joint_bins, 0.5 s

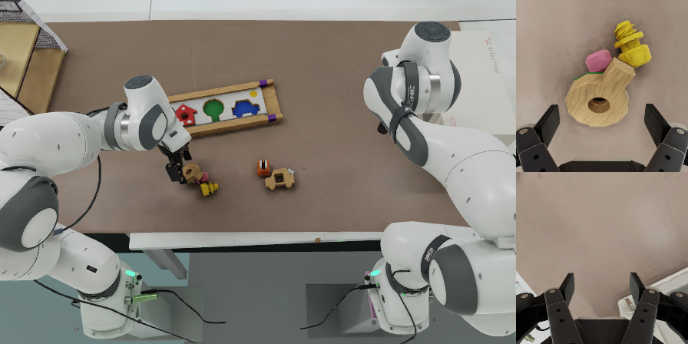R joints -9 -37 15 -148 8 113 -57, 357 -365 205, 0 0 -100, 86 -51 0, 66. L joints -31 -13 -5 -154 -25 131 82, 294 197 41, -25 -19 -95, -97 7 24, 87. Camera -241 -13 1200, 42 0 -91, -1 -100 0

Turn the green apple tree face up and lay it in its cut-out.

128 128 128 128 128 128 128 192 127 128 129 128 128 128 128 254
